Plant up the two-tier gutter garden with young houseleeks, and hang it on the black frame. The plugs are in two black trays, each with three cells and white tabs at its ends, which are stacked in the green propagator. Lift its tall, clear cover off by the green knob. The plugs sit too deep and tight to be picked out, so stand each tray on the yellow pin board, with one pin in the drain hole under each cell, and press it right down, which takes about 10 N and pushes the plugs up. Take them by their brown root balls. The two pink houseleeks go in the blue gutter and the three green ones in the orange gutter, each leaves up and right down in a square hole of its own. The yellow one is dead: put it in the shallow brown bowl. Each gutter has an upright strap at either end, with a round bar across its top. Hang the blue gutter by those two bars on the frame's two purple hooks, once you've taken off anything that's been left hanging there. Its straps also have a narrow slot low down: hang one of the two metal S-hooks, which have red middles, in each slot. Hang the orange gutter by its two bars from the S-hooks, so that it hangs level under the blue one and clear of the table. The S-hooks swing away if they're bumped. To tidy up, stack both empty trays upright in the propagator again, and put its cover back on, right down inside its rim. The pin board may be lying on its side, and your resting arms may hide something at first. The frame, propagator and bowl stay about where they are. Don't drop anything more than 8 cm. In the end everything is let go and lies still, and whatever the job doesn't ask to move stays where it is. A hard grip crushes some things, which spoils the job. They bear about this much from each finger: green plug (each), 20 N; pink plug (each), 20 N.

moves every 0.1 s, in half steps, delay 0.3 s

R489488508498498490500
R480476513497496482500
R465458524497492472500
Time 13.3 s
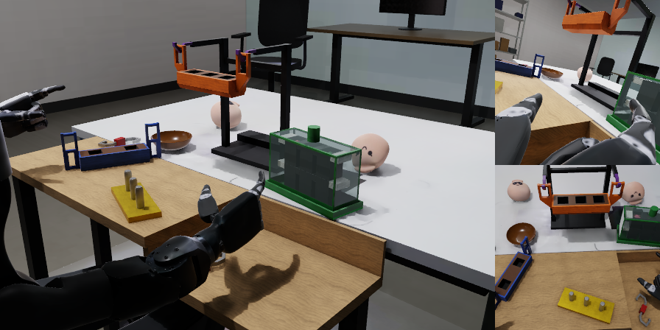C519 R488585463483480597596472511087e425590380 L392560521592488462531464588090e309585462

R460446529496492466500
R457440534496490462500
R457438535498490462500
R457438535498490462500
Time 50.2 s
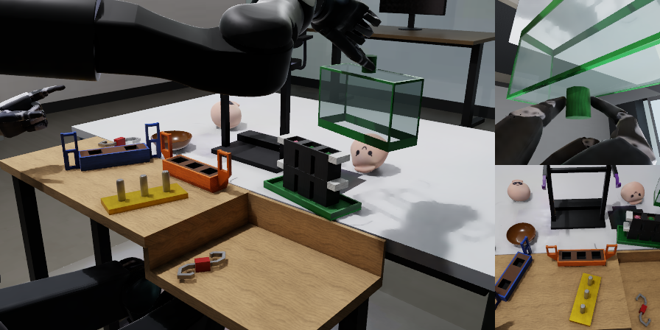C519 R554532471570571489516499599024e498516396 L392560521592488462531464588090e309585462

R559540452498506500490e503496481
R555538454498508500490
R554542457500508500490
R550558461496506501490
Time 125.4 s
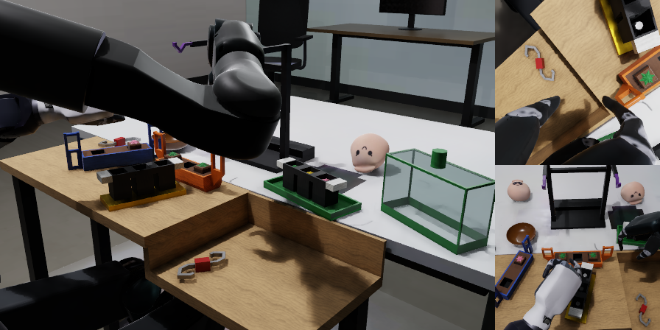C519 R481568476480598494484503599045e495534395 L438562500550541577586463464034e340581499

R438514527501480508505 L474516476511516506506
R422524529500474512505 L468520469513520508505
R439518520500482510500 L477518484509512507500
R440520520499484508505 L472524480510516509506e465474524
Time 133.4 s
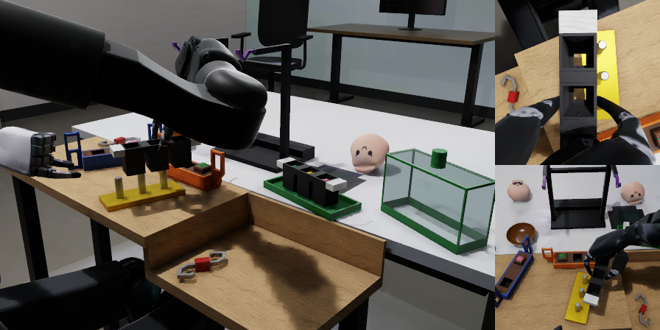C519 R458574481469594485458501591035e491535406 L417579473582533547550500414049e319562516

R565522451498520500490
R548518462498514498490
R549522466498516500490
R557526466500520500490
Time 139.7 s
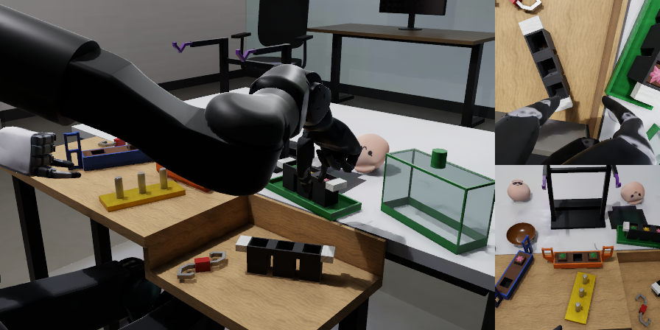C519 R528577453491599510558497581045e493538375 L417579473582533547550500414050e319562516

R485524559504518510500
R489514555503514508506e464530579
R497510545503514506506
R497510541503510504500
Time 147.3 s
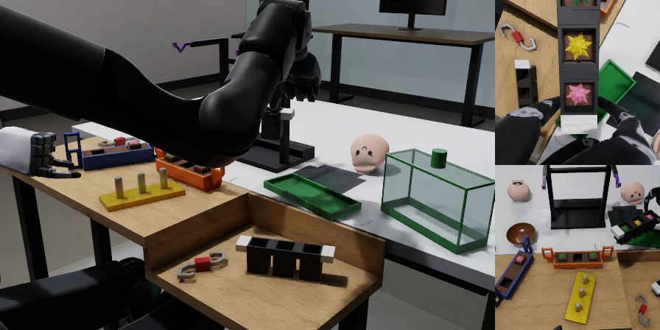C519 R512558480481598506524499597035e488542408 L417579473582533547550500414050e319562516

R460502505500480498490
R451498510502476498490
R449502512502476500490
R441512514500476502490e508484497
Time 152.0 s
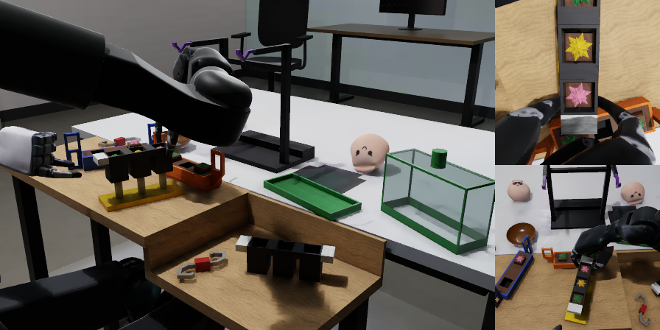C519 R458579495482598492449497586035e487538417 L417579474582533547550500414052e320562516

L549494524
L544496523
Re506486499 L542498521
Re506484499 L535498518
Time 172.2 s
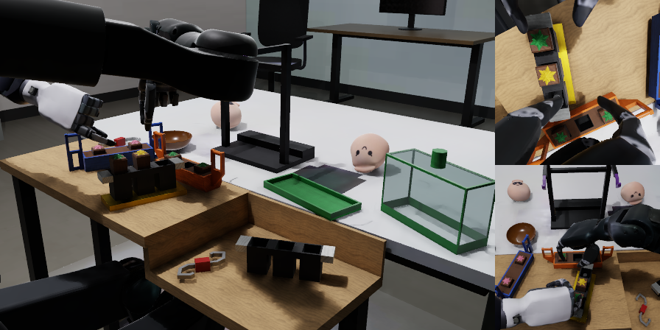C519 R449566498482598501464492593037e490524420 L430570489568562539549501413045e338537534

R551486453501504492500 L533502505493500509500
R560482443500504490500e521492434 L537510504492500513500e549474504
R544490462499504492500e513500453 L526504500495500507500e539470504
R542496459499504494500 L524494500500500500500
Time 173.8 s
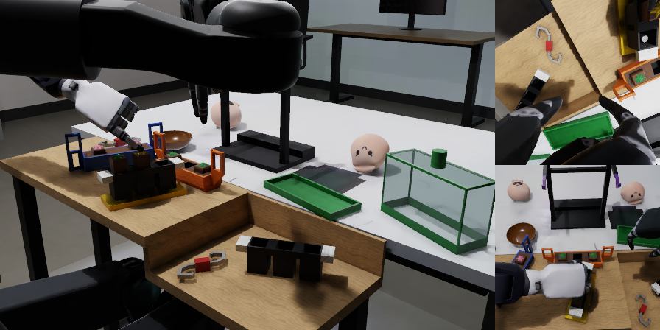C519 R480554466501600503469497595039e499513383 L442574492556575534551501414045e355526537

R521496478499502496500 L502496502
R517496481 L502496500
R515496483502502498500
R513498484
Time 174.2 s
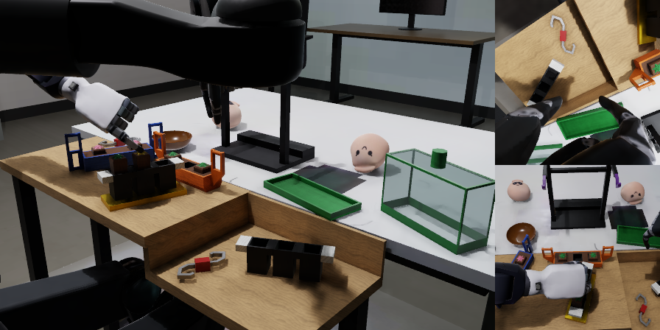C519 R485552460505600503470499595039e499510376 L442574492556575534551501414045e356525537

R513500484500500498500
R512498486
R512498488500500498500
R510498488
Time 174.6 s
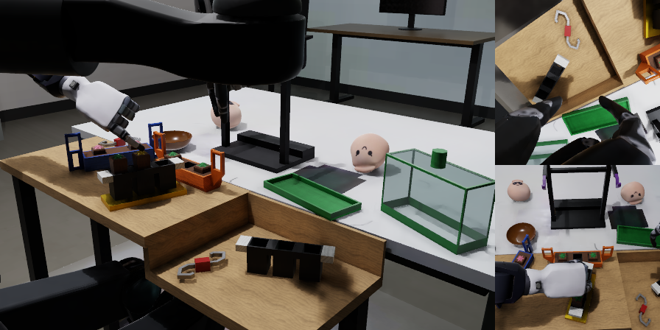C519 R488551458506600503470499596039e499509372 L442573492556575534551500414045e356525537

R507500493
R501502496
R500502498
hold
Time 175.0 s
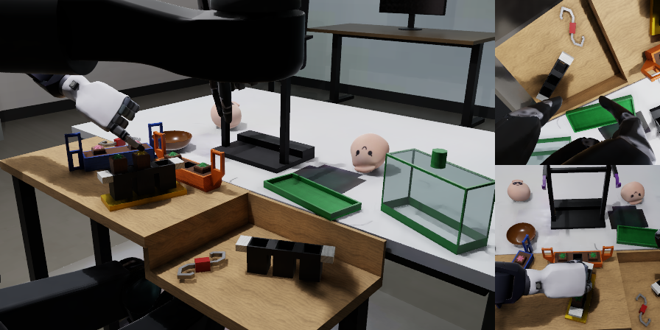C519 R490550456508600503470500595039e498508370 L442573492556575534551500414045e356524537

hold
L502508500
L506514497
L509522494
L511526494
L509530494
L507530493
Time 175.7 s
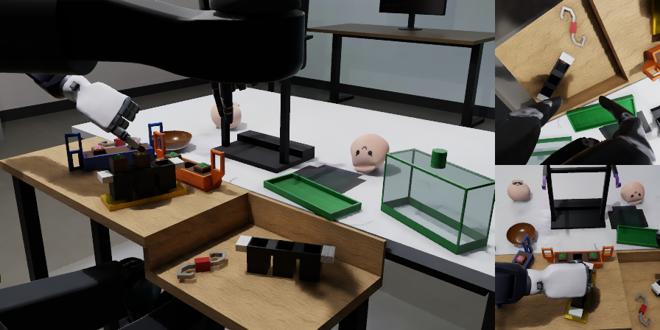C519 R490550455507600503470500596039e498508370 L443574491557575534551500414045e357525537

L505526495
L505522495
L504514499500500500495
L502508500500500500495
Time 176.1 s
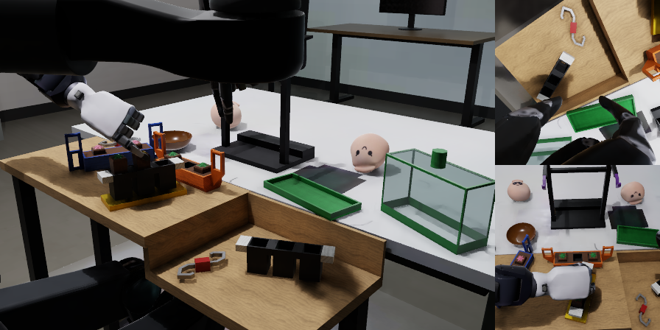C519 R490550455507600503470500595039e498508370 L445578490557575534551500414045e359528536

L500506502502500500491
L500504502502500500491
L500504502500500500491
L500504502500500500491
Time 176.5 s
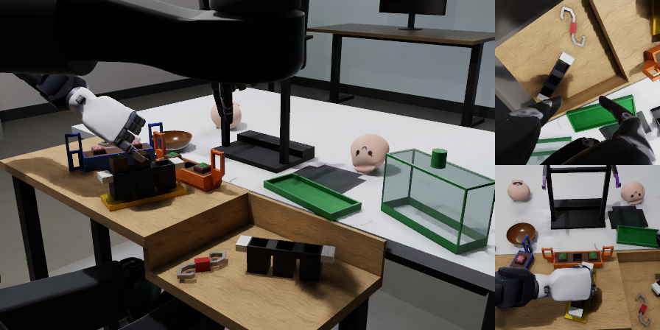C519 R490550455507600503470500595039e498508370 L445580490557575533551500414043e359530535

L500504502500500500491
L500502500502500500491
L500500500500500500491
L500500500500500500491
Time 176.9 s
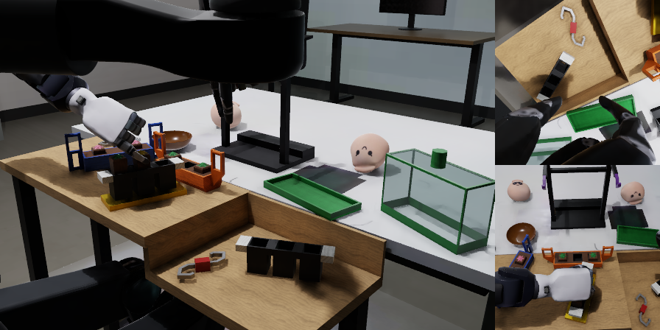C519 R490550455507600503470500595039e498508370 L445580490557575533551500414029e359530535

L500500500500500500495
L500500500500500500495
L500488500500500500495
L500476500500500500505
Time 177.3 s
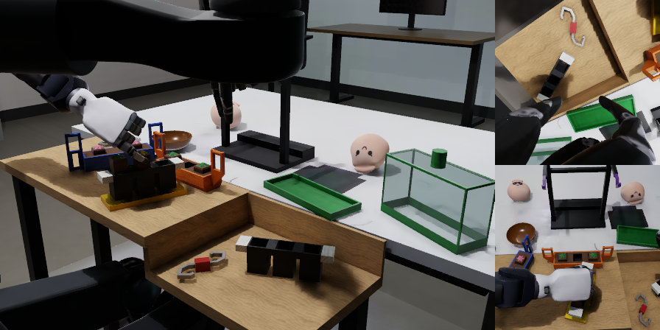C519 R490550455507600503470500595039e498508370 L445581490557575534551500414026e359530535

L501460508500498500500
L505448515502494498500
L513450542505486493500
L518458560504478489500
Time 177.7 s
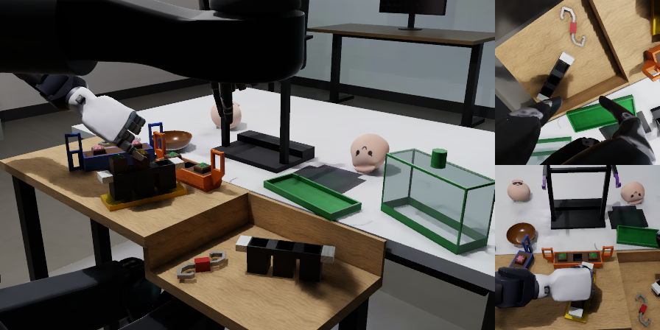C519 R490550455507600503470500595039e498508370 L445579489556576533551499414026e359529535

L514474550503482491500
L515482554503480491500
L519484566502476489500
L520482574502472488500
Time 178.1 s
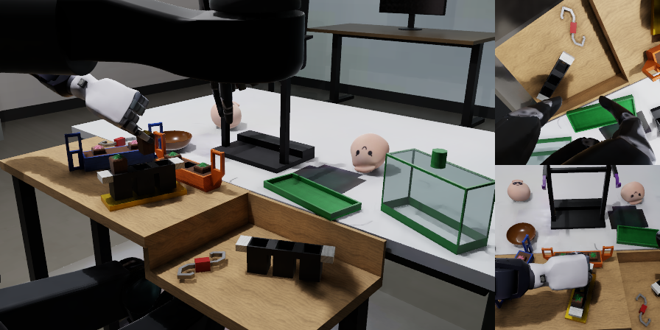C519 R490550455507600503470500595039e498508370 L447571496556573539559498419026e358525536

L518488574504472489500
L518488574504472489500
L520488570502474489500e491524495
L518486572502474489500e493528495
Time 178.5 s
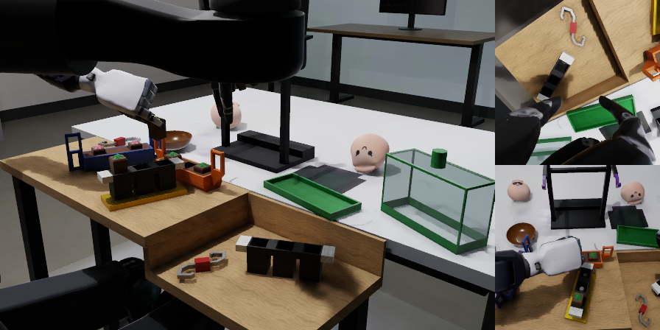C519 R490550455507600503470500595039e498508370 L451567508555568549570495429026e356526537

L516492572503472491500
L512498563501474492500
L511492565501472492500
L506490570499470492500
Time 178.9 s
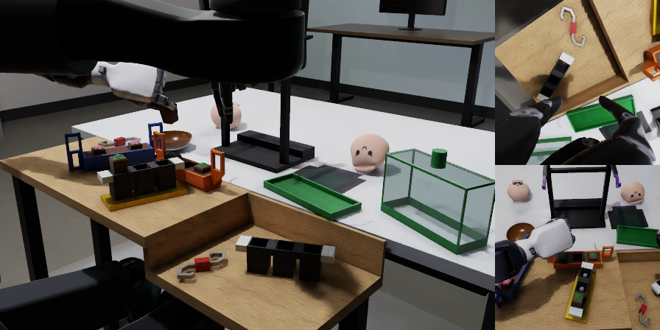C519 R490550455507600503470500595039e498508370 L455564522550562560581490443026e354529536

L502492561499474494500e496534490
L496494561497474496500e494538489
L488506563494470499500
L487512555494474501500
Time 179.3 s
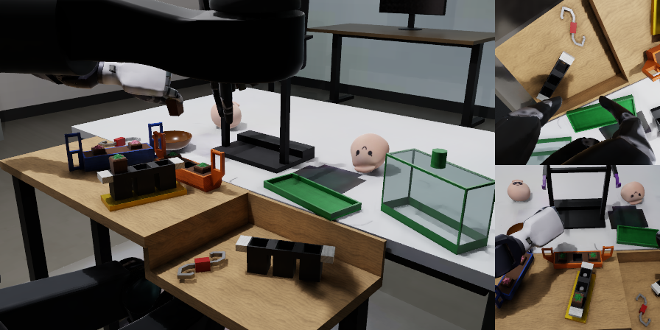C519 R490550455507600503470500595039e498508370 L457561535541560569590486459026e355531535

L491502556493474497500
L491496566493468497500e508528488
L493498554494474499500e508532487
L492520540492474501500
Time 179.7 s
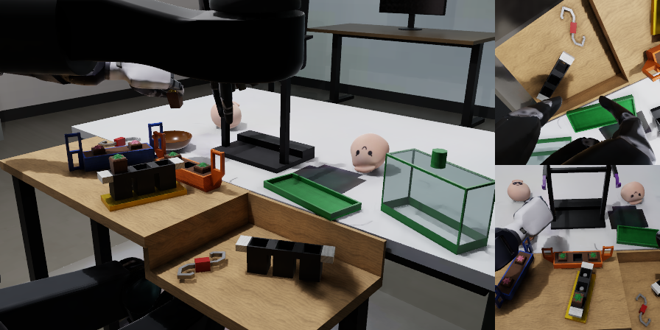C519 R490550455507600503470500595039e498508370 L455561547529561574596483477026e354536534

L490536538489468506500
L492544536487462508500
L498544527487462508500e548546470
L501548518487464508500e552552461
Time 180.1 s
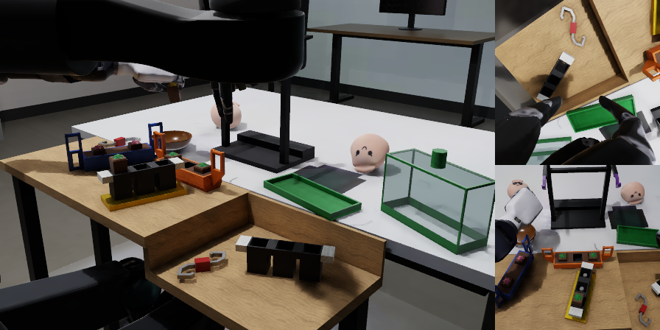C519 R490550455507600503470500595039e498508370 L452561558513564575598482498026e357541532

L503560508483466509500
L501570506482466511500
L502558512485466509500
L504550512489472506500e554534457
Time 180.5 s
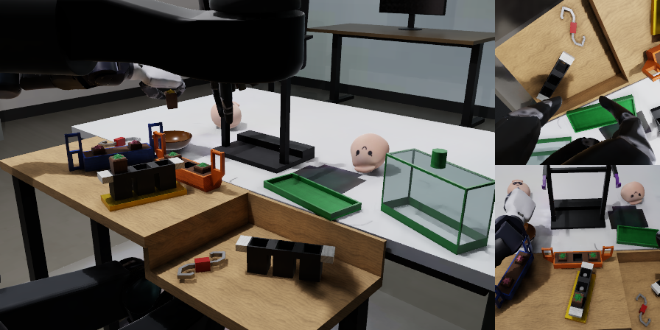C519 R490550455507600503470500595039e498508370 L449569566489570570596489526026e365547528

L509542507493480505500e545536456
L509540492492490503500
L506542485495498505500
L503532493
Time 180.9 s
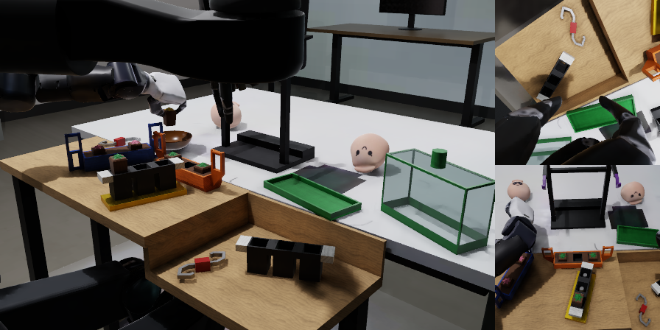C519 R490550455507600503470500595039e498508370 L447579570471574560588496548026e373552522

L502526500498498500500e508524476
L500522500e508526474
L503522491
L504524489
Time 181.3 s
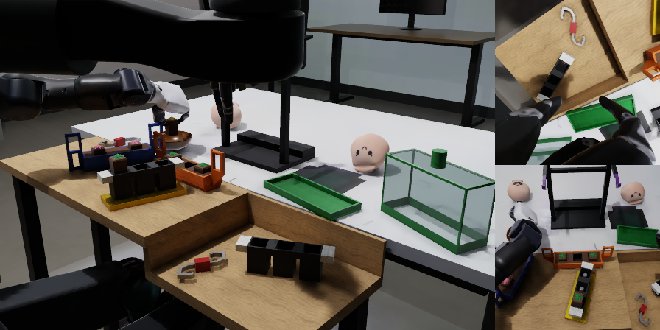C519 R490550455507600503470500595040e498508370 L448585570467575557586499551026e377555518

L501518496
L500516500
L500520498e505518481
L497520496e503516483
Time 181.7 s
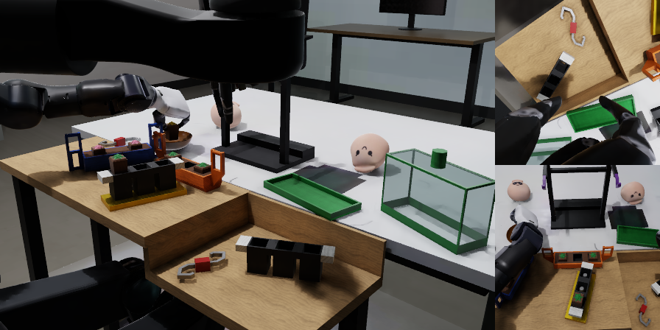C519 R490550455507600503470500595040e498508370 L448588569467576556586499551026e378558514

L500518490
L503510491
L501510494
L501510494
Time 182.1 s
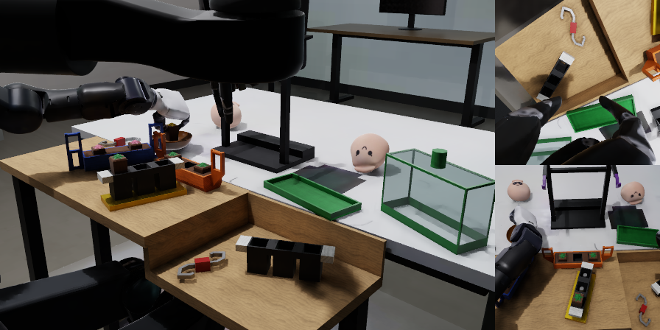C519 R490550455507600503470500595040e498508370 L448589570467575557586498552026e378560513

L499510494
L499510494
L499508496
L499508496
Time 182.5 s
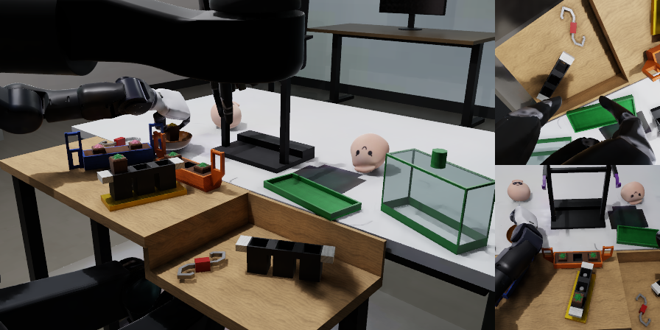C519 R490550455507600503470500595040e498508370 L449589570468575557586498551026e379560513

L497508496
L497506496
L496506499
L498506498
